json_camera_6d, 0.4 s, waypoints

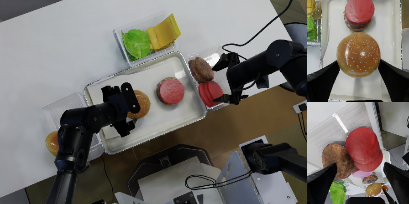R 199 -55 681, -42 23 88, -5 96 -27, 99. L -79 18 663, 32 -10 94, 39 92 -4, 79. Camera 756, 0 -17 -98
{"right": {"position": [0.199, -0.055, 0.681], "rotation": [0.904, 0.161, 0.396, -0.052, 0.961, -0.272], "gripper": 0.099}, "left": {"position": [-0.079, 0.018, 0.663], "rotation": [0.866, -0.376, -0.329, 0.387, 0.921, -0.036], "gripper": 0.079}}

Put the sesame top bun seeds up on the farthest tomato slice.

{"right": {"position": [0.225, -0.063, 0.686], "rotation": [0.842, 0.324, 0.433, -0.199, 0.930, -0.308], "gripper": 0.099}, "left": {"position": [-0.011, -0.018, 0.662], "rotation": [0.801, -0.382, -0.460, 0.401, 0.914, -0.060], "gripper": 0.068}}
